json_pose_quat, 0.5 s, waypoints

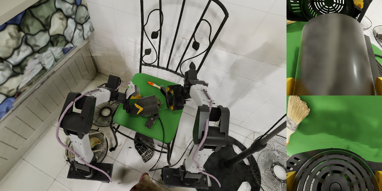R 387 -153 93, 23 44 -87, -90 -24 -36, 80. L 347 15 100, 3 -91 -42, -95 -15 27, 86. Camera -99 -21 919, 52 2 -86, 7 -100 1
{"right": {"position": [0.387, -0.153, 0.093], "rotation": [0.254, -0.785, 0.563, 0.036], "gripper": 0.080}, "left": {"position": [0.347, 0.015, 0.100], "rotation": [0.430, 0.686, -0.488, 0.325], "gripper": 0.086}}

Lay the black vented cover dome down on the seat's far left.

{"right": {"position": [0.397, -0.165, 0.128], "rotation": [0.312, -0.774, 0.541, 0.103], "gripper": 0.065}, "left": {"position": [0.356, 0.033, 0.127], "rotation": [0.408, 0.693, -0.485, 0.343], "gripper": 0.094}}
